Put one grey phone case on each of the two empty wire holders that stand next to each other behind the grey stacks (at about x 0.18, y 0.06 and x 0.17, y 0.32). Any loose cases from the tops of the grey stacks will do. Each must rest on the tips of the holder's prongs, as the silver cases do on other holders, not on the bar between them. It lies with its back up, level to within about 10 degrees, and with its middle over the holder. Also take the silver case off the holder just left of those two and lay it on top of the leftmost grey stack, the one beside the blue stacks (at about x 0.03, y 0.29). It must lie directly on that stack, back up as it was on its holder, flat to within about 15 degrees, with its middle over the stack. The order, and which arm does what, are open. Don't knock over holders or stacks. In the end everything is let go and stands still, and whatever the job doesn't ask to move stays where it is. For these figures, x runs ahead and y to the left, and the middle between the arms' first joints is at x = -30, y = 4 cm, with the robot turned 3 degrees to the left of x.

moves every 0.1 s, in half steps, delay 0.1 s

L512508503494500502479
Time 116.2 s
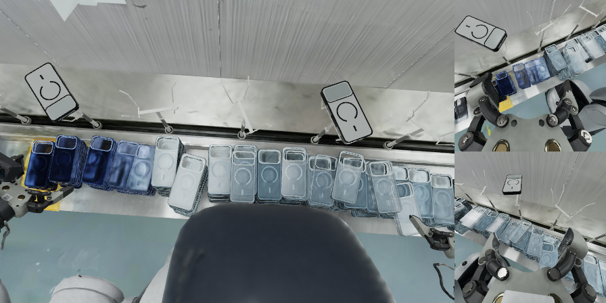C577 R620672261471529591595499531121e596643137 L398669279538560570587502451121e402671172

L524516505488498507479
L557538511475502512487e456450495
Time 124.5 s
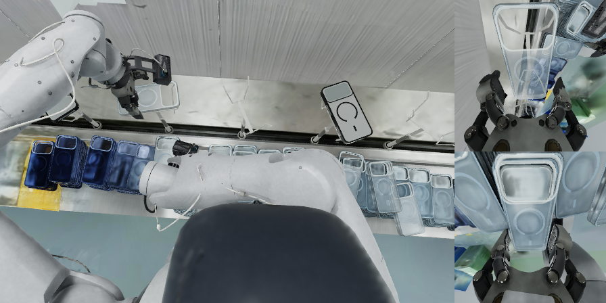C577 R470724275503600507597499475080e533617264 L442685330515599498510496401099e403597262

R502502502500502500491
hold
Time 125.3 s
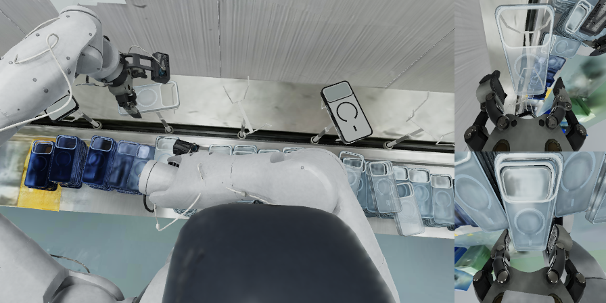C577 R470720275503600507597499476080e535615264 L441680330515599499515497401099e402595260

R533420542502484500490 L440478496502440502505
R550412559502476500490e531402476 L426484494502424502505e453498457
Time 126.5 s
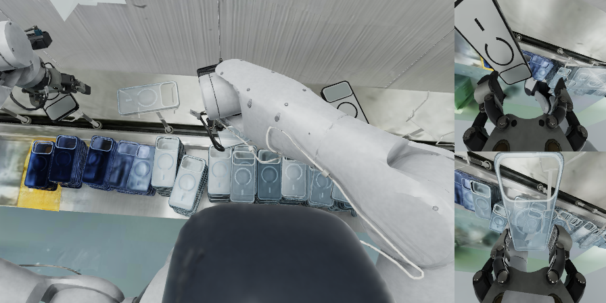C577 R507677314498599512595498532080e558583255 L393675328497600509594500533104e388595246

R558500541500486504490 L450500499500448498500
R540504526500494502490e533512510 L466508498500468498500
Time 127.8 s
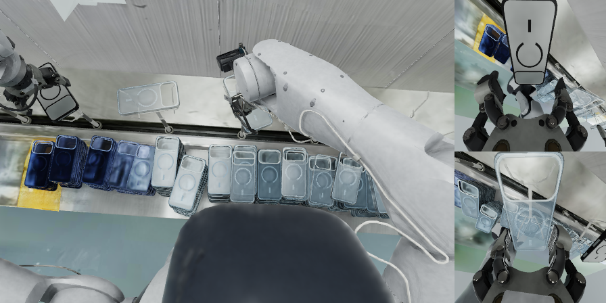C577 R515678320495599512592499539080e565585257 L386677327495600508582499558104e387597246

R500532500502502498490 L500546500496500498500
R502530498 L502540500
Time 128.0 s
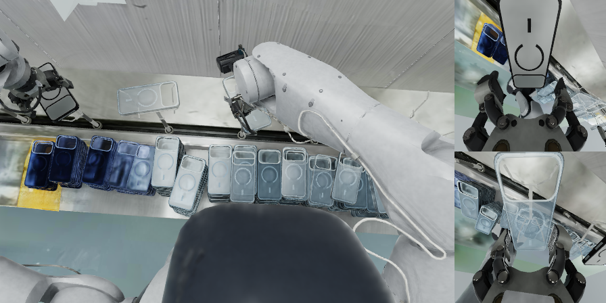C577 R515681321495599513592499539080e565586257 L386681327496600507582499558104e387599247

R500522496 L500526504
R502518496 L500516502
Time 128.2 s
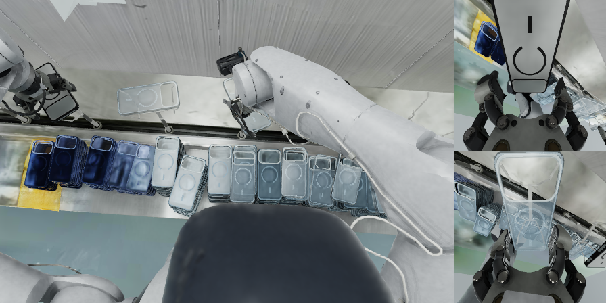C577 R515683320496599513592499538080e564587258 L386685327496600506582500558104e388600248

R502512498500500498521 L500508504502502500468
R502508498500500498521 L502504502500502500468
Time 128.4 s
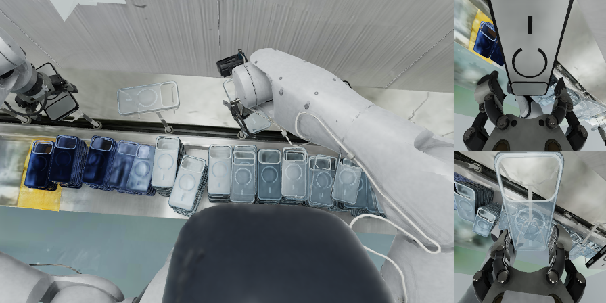C577 R515684320496599513592499538084e564587258 L385685327496600507582500558093e387600248

R502504500500500498515 L502502500500502498479
L502502500500500498492
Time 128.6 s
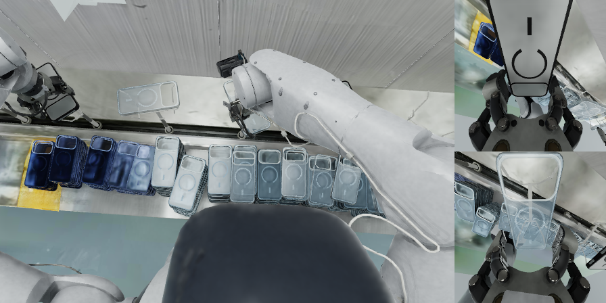C577 R515684320496599513592499539099e564587258 L385685327496600507582499557081e387600248

L500502500500500500492
L500502500500500500492
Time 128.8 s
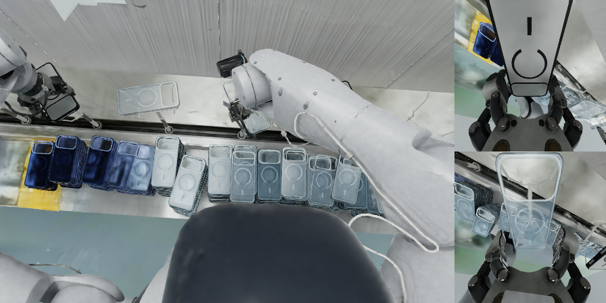C577 R515684320497599513592498538099e564587258 L386686327496600507582499557081e387600248

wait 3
R500490498 L500484500
R500478498 L500470500
R508462492 L510458493502504500490
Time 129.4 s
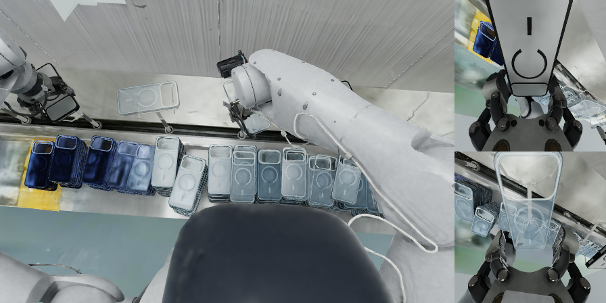C577 R516683320497599513592498538099e564587257 L386684327497600506582499557081e387599247

R517454483 L517458483504506502490
R542448465 L543464445504514500490
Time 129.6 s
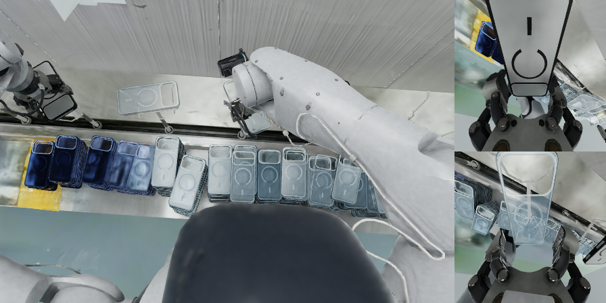C577 R517679318498599513592497539099e566584255 L387680325496600507583499555081e386598244

R563444448 L563470416506522498490
R569446446 L580484399506524496490
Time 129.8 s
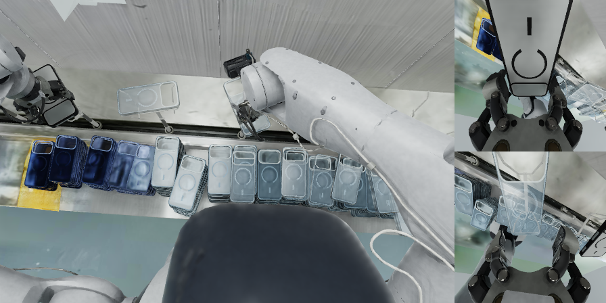C577 R523674313497599513592498539099e571579250 L393677317497600508587499549081e382599236

R567452450 L584496393506524498490
R546468463e558482461 L586518391504524498490
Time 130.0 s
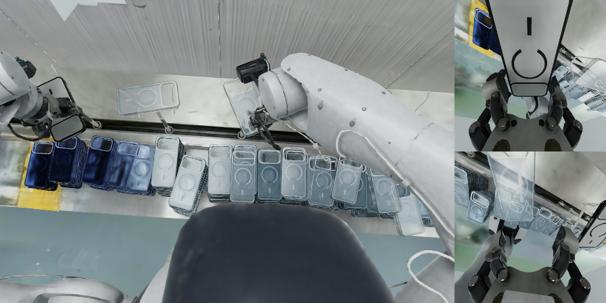C577 R530670308497599513592497539099e578576245 L400678305497600509590499543081e377603227

R529478476e543494475 L588530397504524496490e476540431
R509488487 L591550409502526496490e489516455
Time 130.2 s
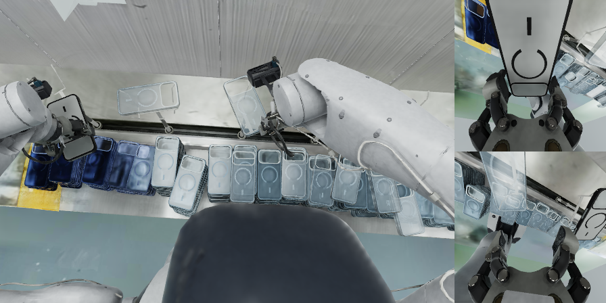C577 R533668306497599513592497538099e582574242 L409681295500599510594497535081e374607220

R502492496 L585562415502524498490
L592580432500528496490
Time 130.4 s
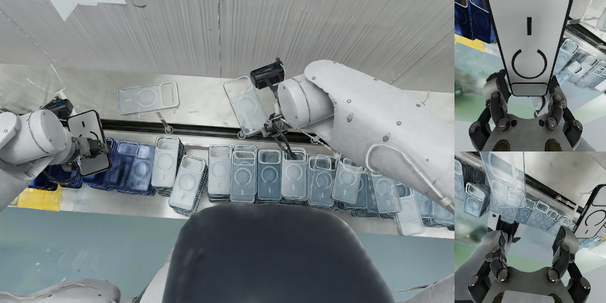C577 R534667305497599513592498538099e583574242 L417688287501599511596496527081e373610218

L595588450500532496490
L603594476500536494490
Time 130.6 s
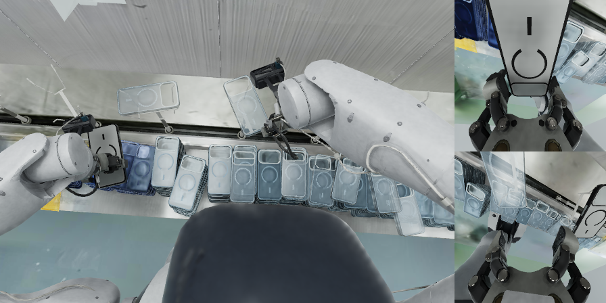C577 R533667305497599513592498538099e583574242 L425696282501599512599497515081e372621219

L612596493499540490490
L614586525499544488490e546644565
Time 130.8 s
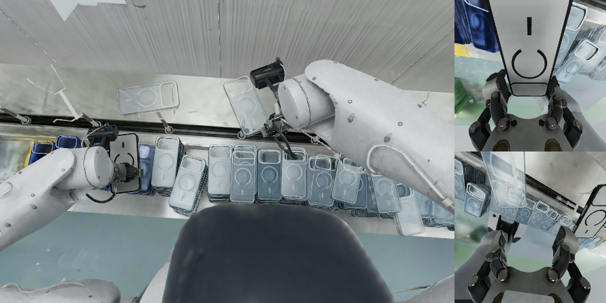C577 R533667305497599513592498538099e583574242 L435706281505599511600495502081e374639223

L602572538497544488490
L557540545498530494490
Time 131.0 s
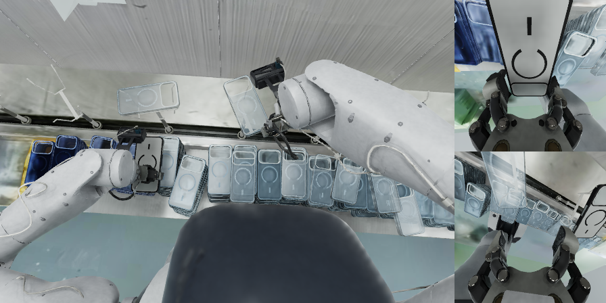C577 R533667305497599513592498538099e583574242 L445714285511599508599491486081e379650229

L532522534496518496490
L512506525500506498490e508496526
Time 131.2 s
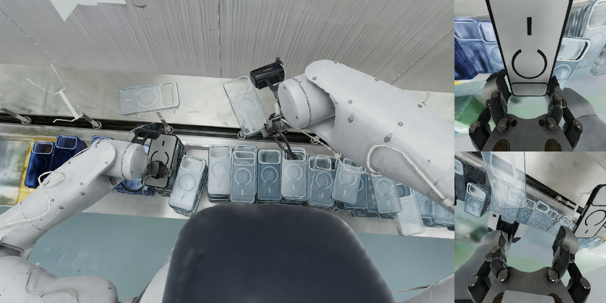C577 R533667305497599513592498538099e583574242 L449717288513599506597489479081e381654233

L503500512e499486512
L494496504
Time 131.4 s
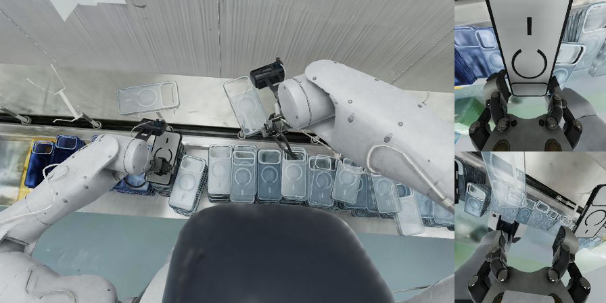C577 R533667305497599513592498538099e583574242 L450717289513599505597488478081e382654235

L496498504
L498498502
